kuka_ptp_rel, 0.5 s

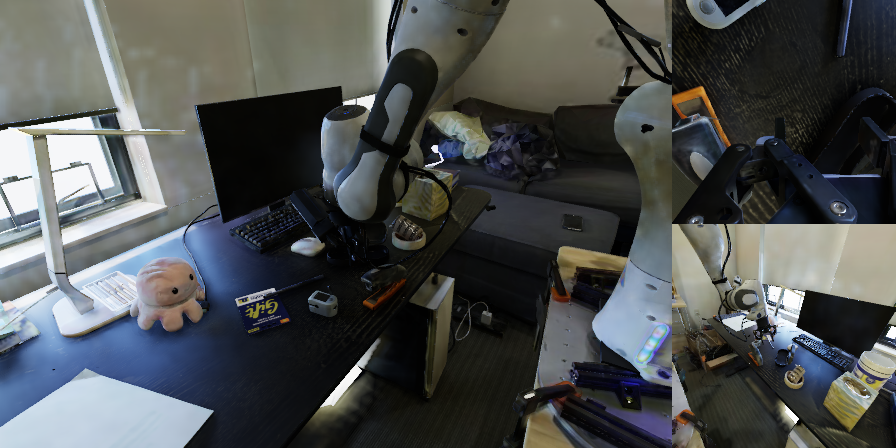R joints 50 29 -40 -136 15 166 119, 545 19 85, 18 -22 -96, 86 -43 26, 62. Camera 162 615 506, 51 -74 -44, -84 -54 -5

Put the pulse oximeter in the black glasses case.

PTP_REL {A1 -10.02, A2 0.94, A3 14.05, A4 8.59, A5 3.03, A6 -13.96, A7 -22.66}
GRIP(62.3)
